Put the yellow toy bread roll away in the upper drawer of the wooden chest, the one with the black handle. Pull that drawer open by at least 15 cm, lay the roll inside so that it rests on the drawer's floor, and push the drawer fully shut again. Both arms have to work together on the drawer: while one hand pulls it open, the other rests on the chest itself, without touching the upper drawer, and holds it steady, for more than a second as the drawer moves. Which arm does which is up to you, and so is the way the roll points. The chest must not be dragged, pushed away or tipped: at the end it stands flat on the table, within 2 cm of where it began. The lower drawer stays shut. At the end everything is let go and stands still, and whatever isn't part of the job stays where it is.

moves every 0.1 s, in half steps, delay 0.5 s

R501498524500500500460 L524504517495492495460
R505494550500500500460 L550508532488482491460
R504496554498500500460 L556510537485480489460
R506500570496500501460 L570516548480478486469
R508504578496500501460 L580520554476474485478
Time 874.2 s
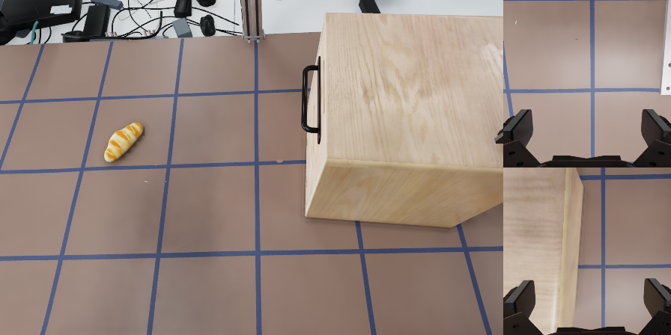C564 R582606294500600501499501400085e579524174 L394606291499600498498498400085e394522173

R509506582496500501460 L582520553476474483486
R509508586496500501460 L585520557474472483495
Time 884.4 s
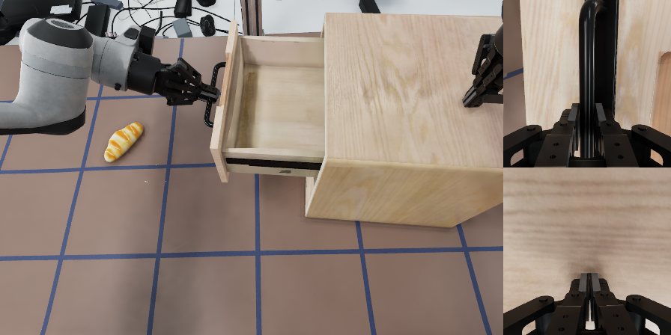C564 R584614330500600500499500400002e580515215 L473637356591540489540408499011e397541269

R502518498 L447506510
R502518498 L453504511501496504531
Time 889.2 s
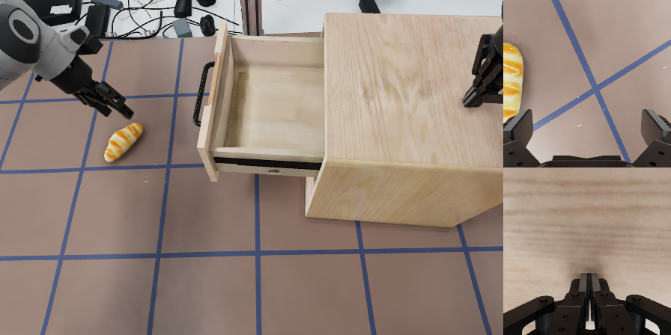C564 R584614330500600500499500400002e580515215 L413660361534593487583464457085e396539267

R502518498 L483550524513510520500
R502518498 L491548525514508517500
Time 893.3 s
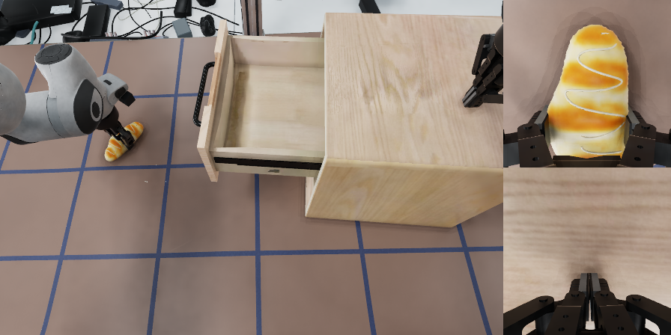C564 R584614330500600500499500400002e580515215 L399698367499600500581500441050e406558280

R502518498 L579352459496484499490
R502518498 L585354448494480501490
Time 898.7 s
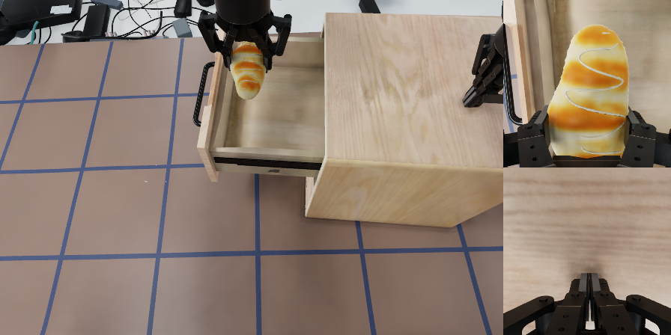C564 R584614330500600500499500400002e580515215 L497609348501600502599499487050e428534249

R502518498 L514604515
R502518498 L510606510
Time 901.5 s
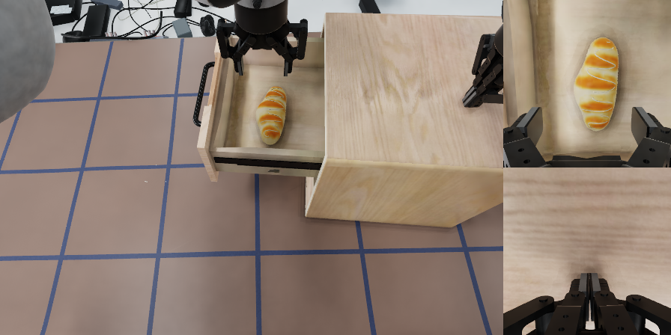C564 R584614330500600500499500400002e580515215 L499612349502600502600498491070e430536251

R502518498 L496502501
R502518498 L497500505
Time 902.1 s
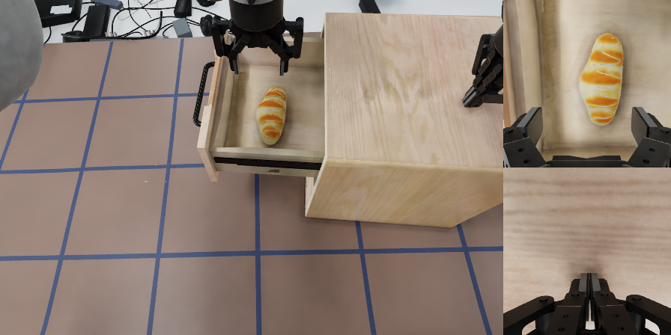C564 R584614330500600500499500400002e580515215 L499613349501600500599499489070e430536251

R502518498 L503498503
R502518498
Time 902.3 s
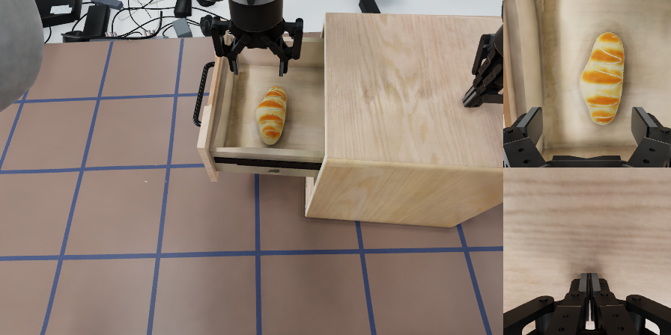C564 R584614330500600500499500400002e580515215 L498613349501600500599499489070e429536251

R502518498
R502518498
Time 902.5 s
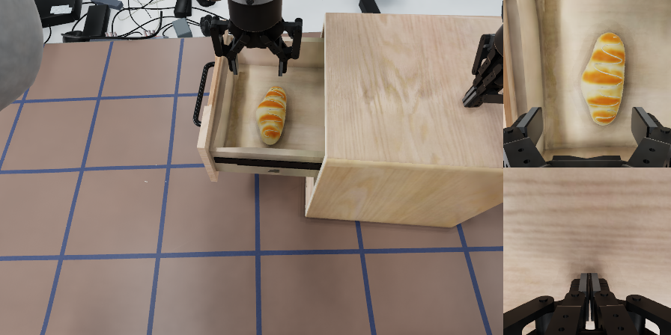C564 R584614330500600500499500400002e580515215 L498613349501600500599499489070e429536251

R502518498
R502518498
R502518498
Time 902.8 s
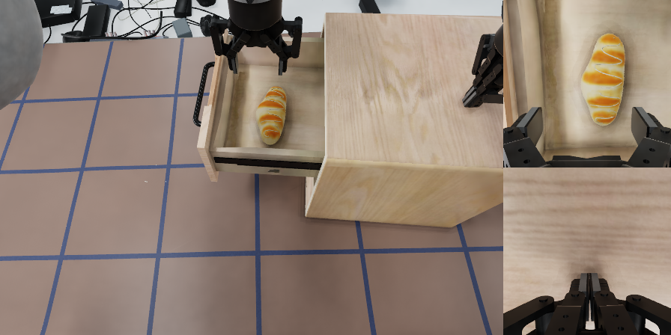C564 R584614330500600500499500400002e580515215 L498612349501600500599499489070e430536251

R502518498
R502518498 L470498505499500488460
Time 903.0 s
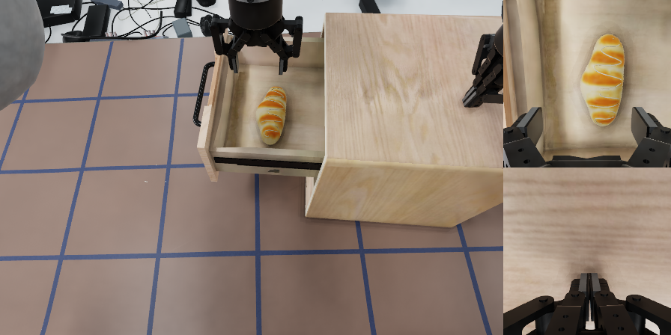C564 R584614330500600500499500400002e580515215 L498613349501600500599499489070e430536251

R502518498 L443496509498500474460
R502518498 L444496507498500474460
R502518498 L425492505496498466460
R502518498 L421488495497498462460
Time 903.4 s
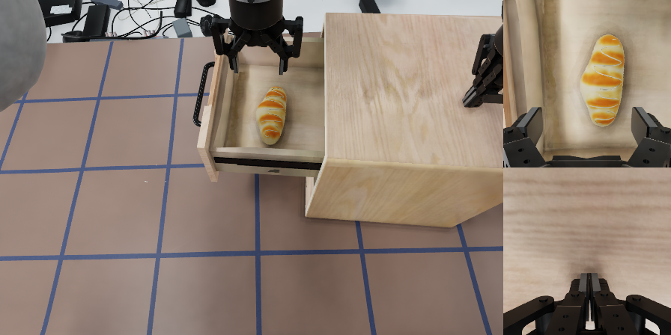C564 R584614330500600500499500400002e580515215 L498613349501600500599500489070e430536251

R502518498 L434488488499500461460
R502518498 L425490486499500459468
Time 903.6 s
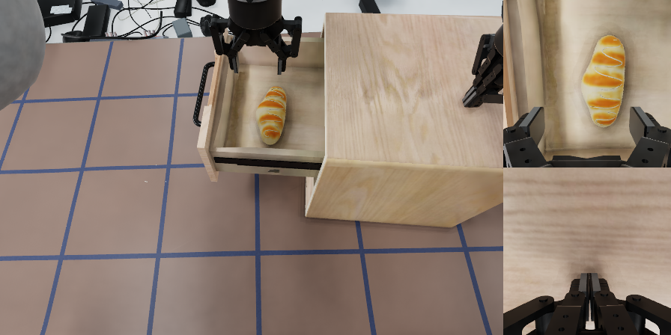C564 R584614330500600500499500400002e580515215 L495613352505600499599495488054e428535252

R502518498 L423492485498500457477
R502518498 L435494484499498461486
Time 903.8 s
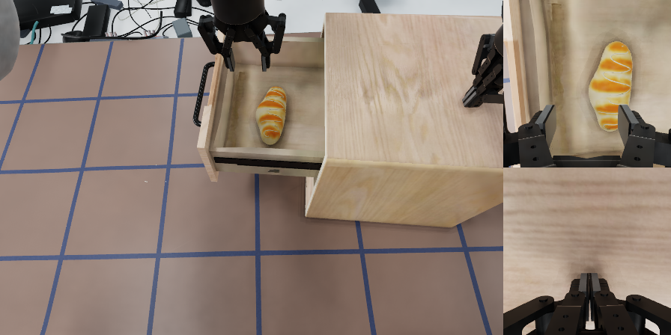C564 R584614330500600500499500400002e580515215 L491613354509600498599491489041e425534252

R502518498 L429508487499498461494
R502518498 L429520487501498459500
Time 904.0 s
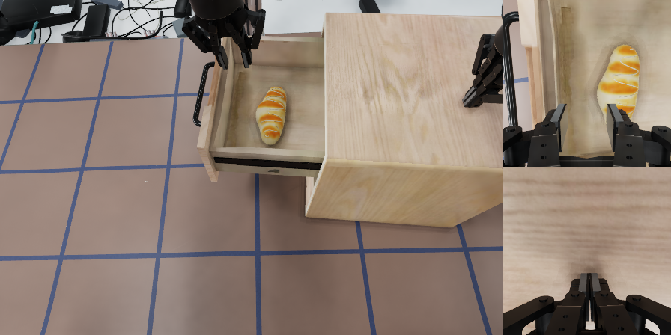C564 R584614330500600500499500400002e580515215 L485612355518598497598482489023e421532251

R502518498 L444524486500498463500
R502518498 L450546487500496463500
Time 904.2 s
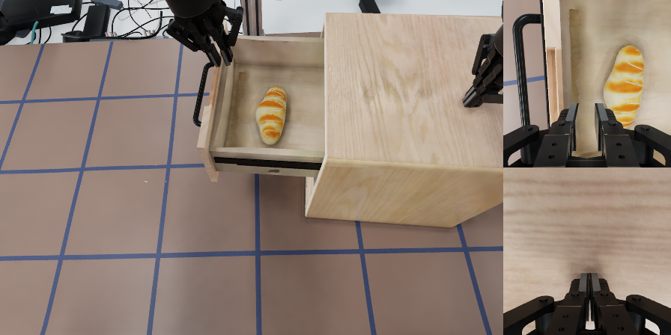C564 R584614330500600500499500400002e580515215 L480611356527596495595472489006e417529250

R502518498 L460562487501496461499
R502518498 L474560485500496465499
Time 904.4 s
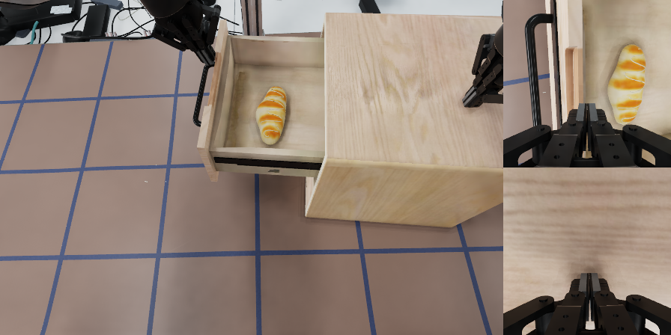C564 R584614330500600500499500400002e580515215 L473611357536593494593464490001e413528250

R502518498 L489576486500496465499
R502518498 L506586488500494463499
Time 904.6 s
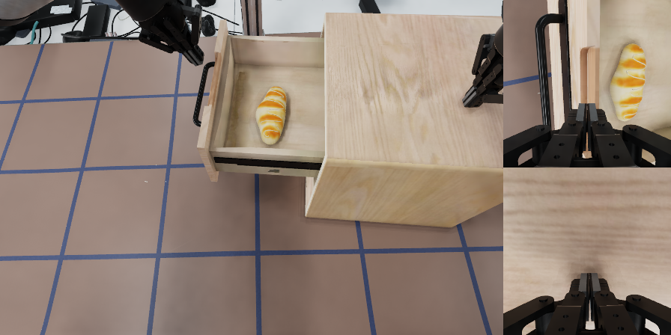C564 R584614330500600500499500400002e580515215 L468613357545589493588454490001e410527250

R502518498 L514574491499494469499
R502518498 L540560489500494482499
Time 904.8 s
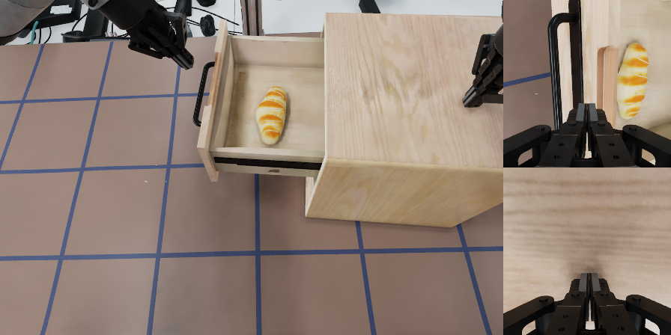C564 R584614330500600500499500400002e580515215 L465616357553584492584446490001e408527251

R502518498 L565540487503494493499
R502518498 L561520490503494497499
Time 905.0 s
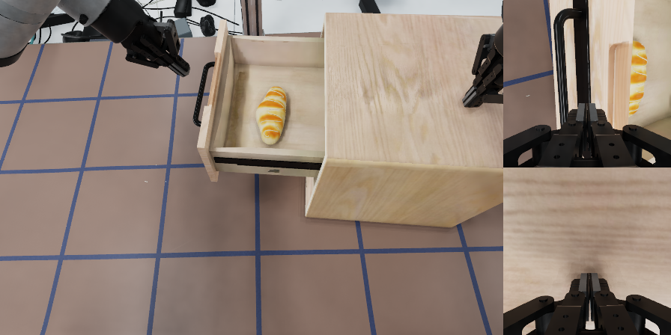C564 R584614330500600500499500400002e580515215 L462620357561579491578439491001e406528252

R502518498 L573510487504494499499
R502518498 L579506488502494502499
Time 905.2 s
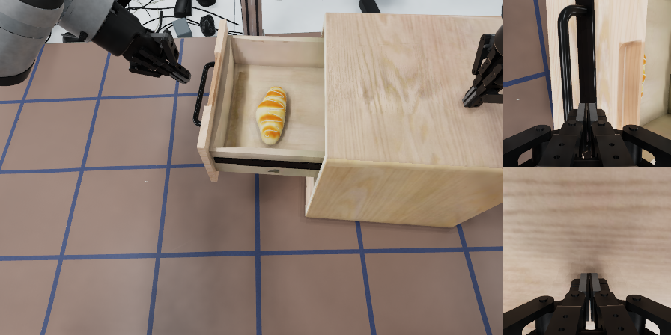C564 R584614330500600500499500400002e580515215 L463626356568573490572431491001e406530255

R502518498 L573508489500492502499
R502518498 L588508488500492502499
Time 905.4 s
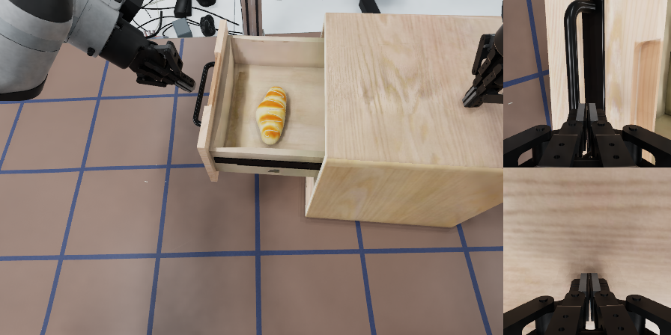C564 R584614330500600500499500400002e580515215 L466630356570570490570429492001e407531256

R502518498 L598508488498492500499
R502518498 L608508486498492500499
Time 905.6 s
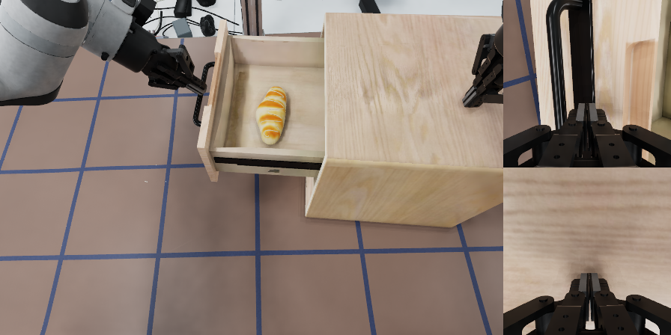C564 R584614330500600500499500400002e580515215 L472630355571570490569428490001e408531257

R502518498 L584508489498492500499
R502518498 L586508489498492500499
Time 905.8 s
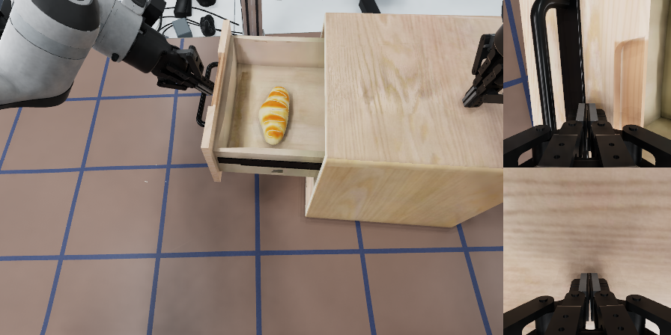C564 R584614330500600500499500400002e580515215 L476630354570570490569429489001e409531256

R502518498 L588506490498492500499
R502518498 L598506490498492500499
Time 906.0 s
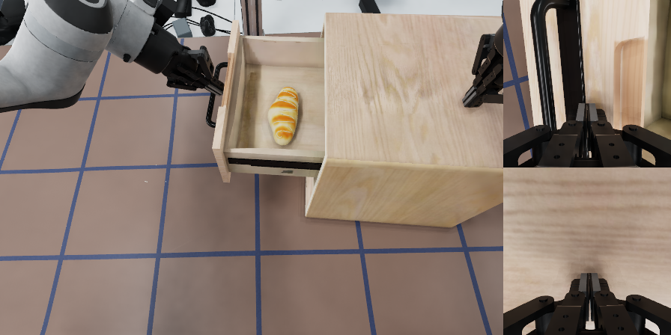C564 R584614330500600500499500400002e580515215 L482630354570570491570429489001e411532256

R502518498 L580506492498492500499
R502518498 L586506491498492500499
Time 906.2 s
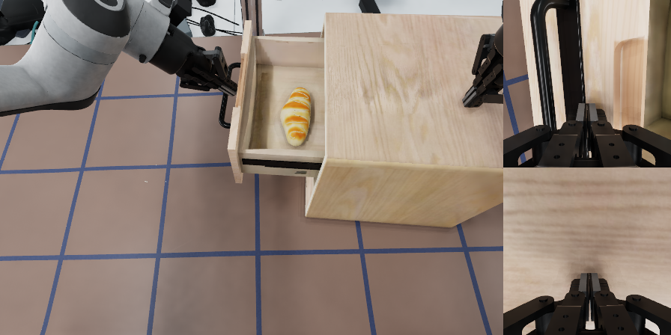C564 R584614330500600500499500400002e580515215 L488630353570570491570429489001e413533257

R502518498 L592506491498492500499
R502518498 L594506491498492500499
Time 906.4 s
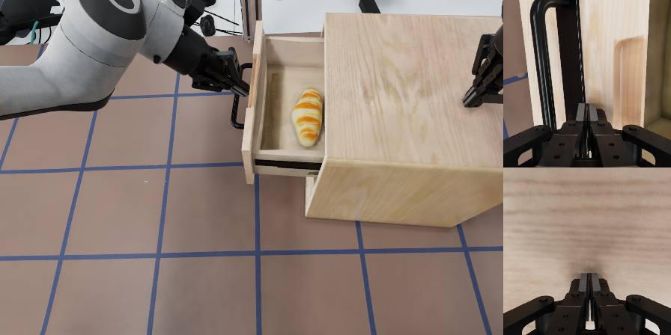C564 R584614330500600500499500400002e580515215 L493630352570570490570429489001e415533257

R502518498 L600506489498492500499
R502518498 L604506489498492500499
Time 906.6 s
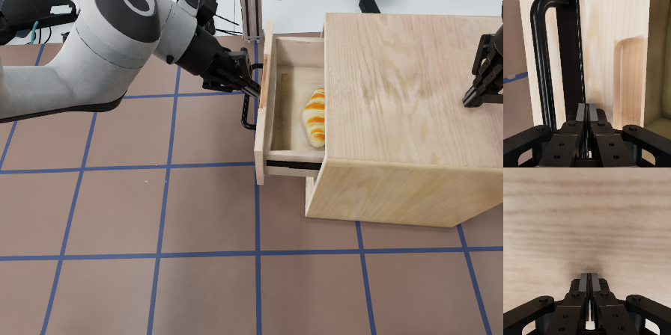C564 R584614330500600500499500400002e580515215 L499630351570570490570429489001e416534257

R502518498 L592506491498492502499
R502518498 L578506492500492502499
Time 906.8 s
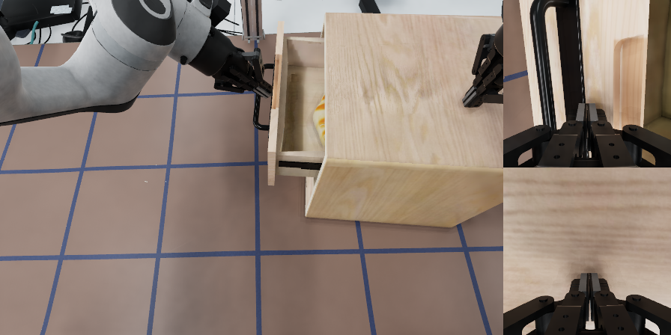C564 R584614330500600500499500400002e580515215 L504630351570570490570429489001e418536258

R502518498 L561506496500492502499
R502518498 L547506498500492502499
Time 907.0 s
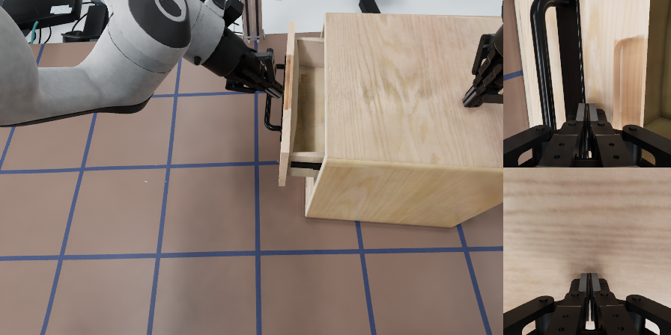C564 R584614330500600500499500400002e580515215 L511630350571570490569429490001e421537258

R502518498 L536506498498494502499
R502518498 L534506498500494502499
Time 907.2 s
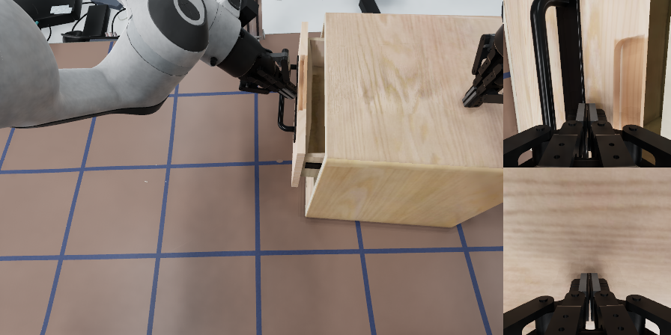C564 R584614330500600500499500400002e580515215 L517630349571570490569428490001e423539259

R502518498 L533506499501494504499
R502518498 L531506499501492504499
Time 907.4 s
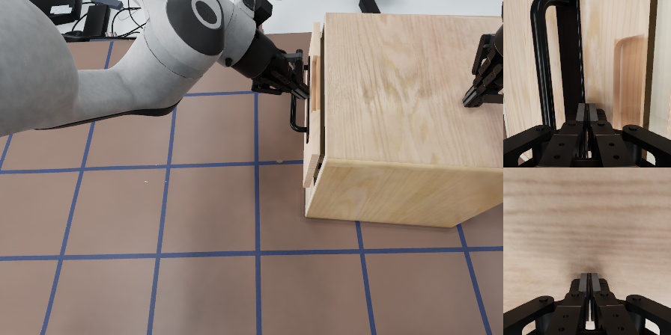C564 R584614330500600500499500400002e580515215 L522630349571570490569428490001e425540259

R502518498 L529506500501492504499
R502518498 L531506499500492502499
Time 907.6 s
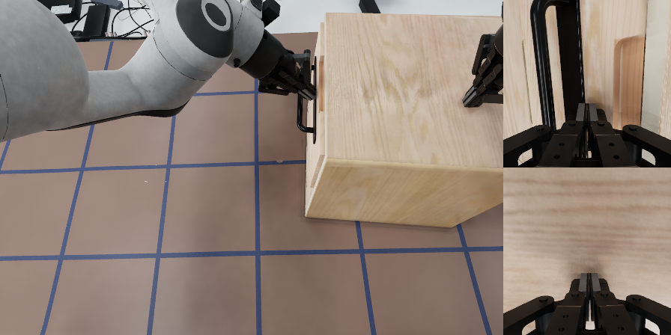C564 R584614330500600500499500400002e580515215 L525630348571569490569428490001e426541260

R502498498 L509480502500492502499
R502478498 L484454504500492502499
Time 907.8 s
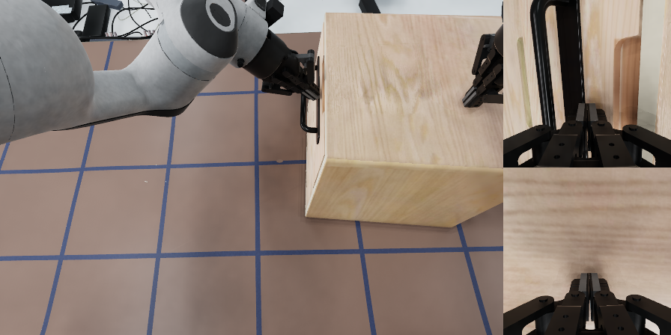C564 R584614330500600500499500400002e580515215 L526630348571569490569428490001e426541260

R502446498498500500540 L455418508500492502499
R502414498498500500540 L424390507500494502499
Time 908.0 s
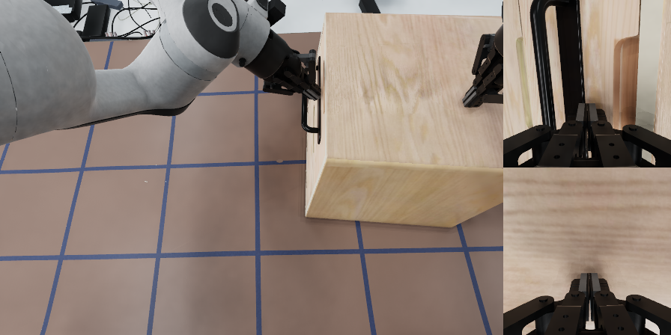C564 R584614330500600500499500400002e580515215 L526630348571570490569429490001e426541260

R501392496498500500540 L398374503498494502540
R501382494498500500540 L384374496497496503540
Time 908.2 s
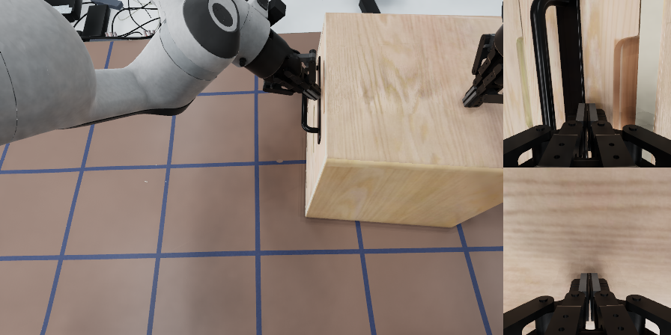C564 R584614330500600500499500400002e580515215 L526630348571570490569429490001e426541260

R500410490498500500540 L408416484495496505540
R499444488496500501540 L441458475495496505540
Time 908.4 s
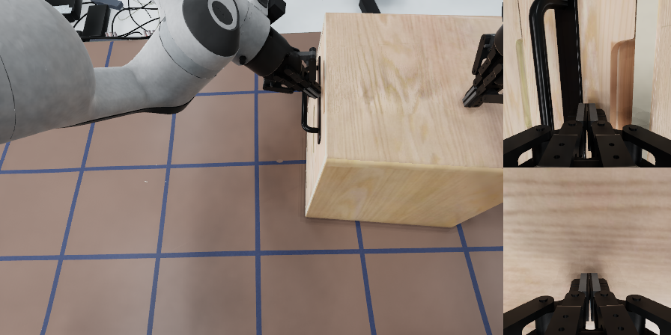C564 R585614331500600501499501400004e580515215 L525627350571570491569428490001e425540259

R499472488496500501540 L472494469495496505540
R499488488494500501536 L490514467495496505540
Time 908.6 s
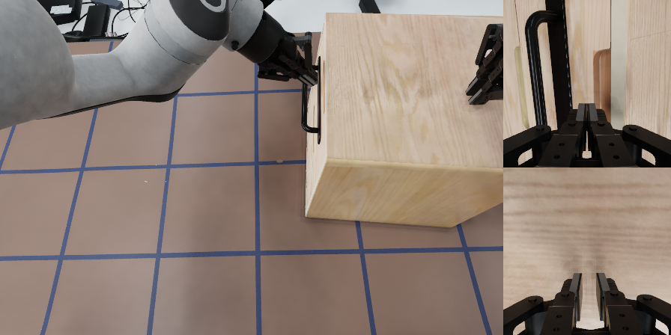C564 R585608331500600501499501400022e580515214 L520617353572569492569428489004e422537257

R498492490494500501527 L493516471495496505540
R498492490494500501518 L494512475495496505540
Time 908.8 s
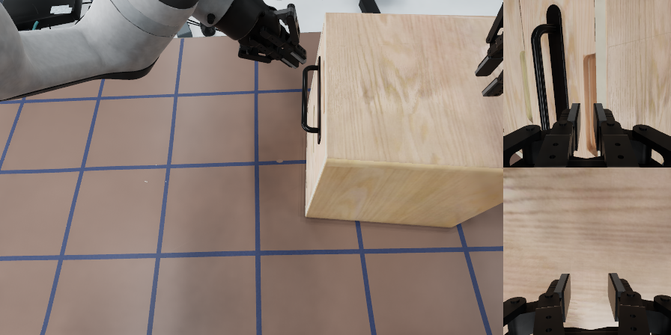C564 R585600332500600502498502400040e580515212 L512607354572569493568428489021e419534255

R499490494496500501509 L493504479497496503531
R500490498 L495498487498496502523
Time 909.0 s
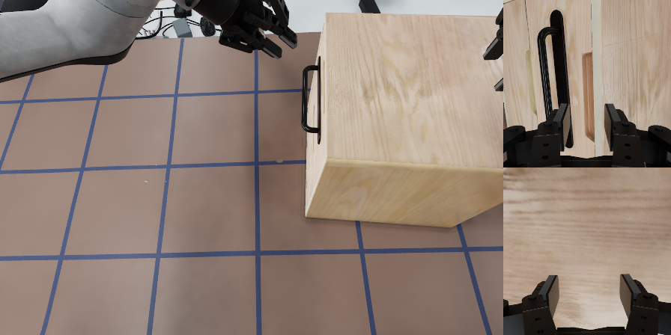C564 R585598331500600502498502400058e580515211 L510604354572569493568428489037e417532254

R498494500 L494496493500496502515
L496496501502496502507
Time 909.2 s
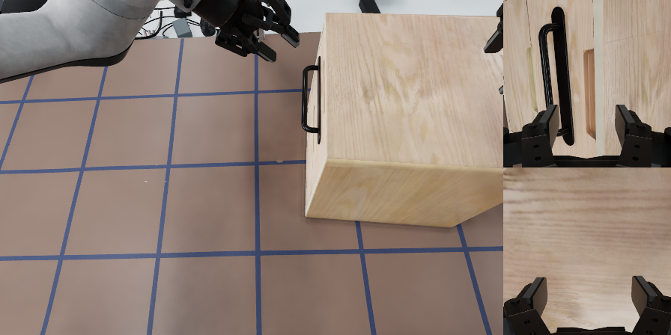C564 R585598331500600501498501400076e580515211 L510606353571570492569428490054e417532253

hold
L503504503
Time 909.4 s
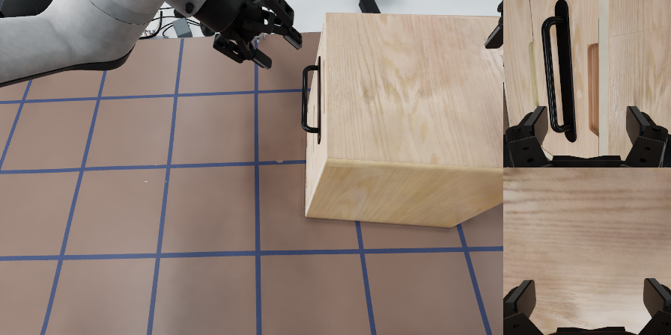C564 R585598330500600500498500400085e580515211 L509607351571570491570429491070e417531253

L503504503
L503504503
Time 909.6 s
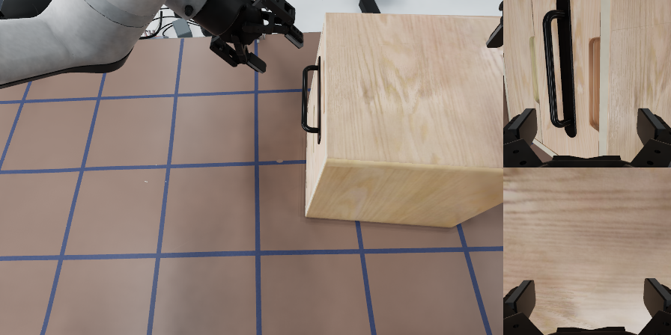C564 R585597330500600500498500400085e580515211 L509607350570570491570429492085e416530252

L503502505
L503502505
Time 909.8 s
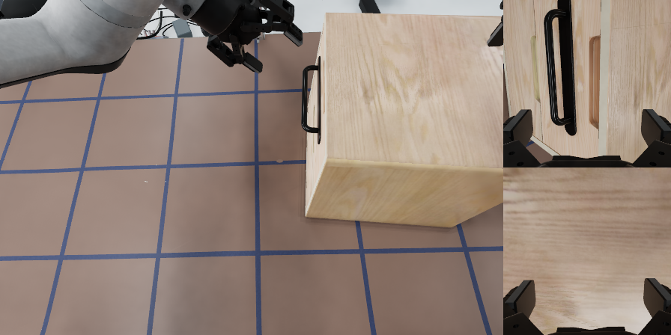C564 R585597330500600500498500400085e580515211 L508606350570571492570429493085e416530251

L503502505
L503502503
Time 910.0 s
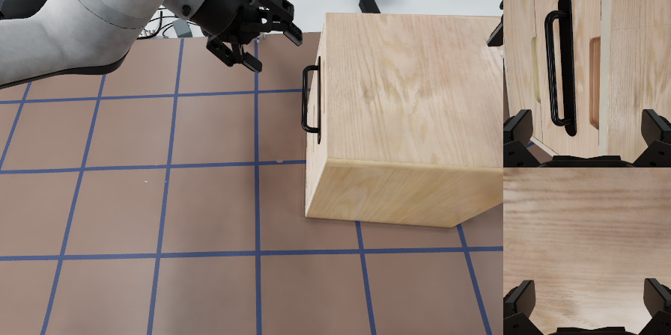C564 R585597330500600500498500400085e580515211 L508606350570571493570429493085e416530251

L503502503
L503502503
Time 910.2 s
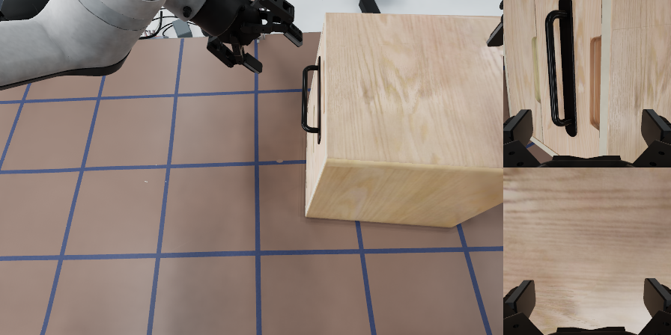C564 R585597330500600499498499400085e580515211 L508607350570571493571429493085e416530251

L503502503
L503502503
L503502503
L503500505
L503500505
L503498503
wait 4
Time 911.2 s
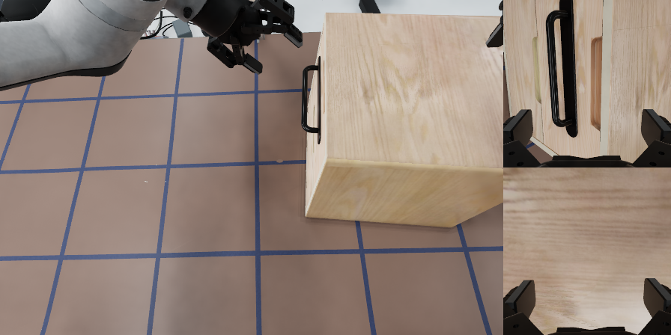C564 R585597330500600499498499400085e580515211 L509607350570571493571429493085e416530251

hold
hold
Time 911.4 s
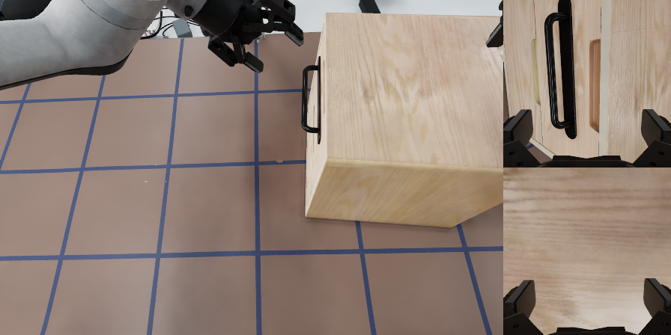C564 R585597330500600499498499400085e580515211 L509607351570571493570429492085e416530251

done
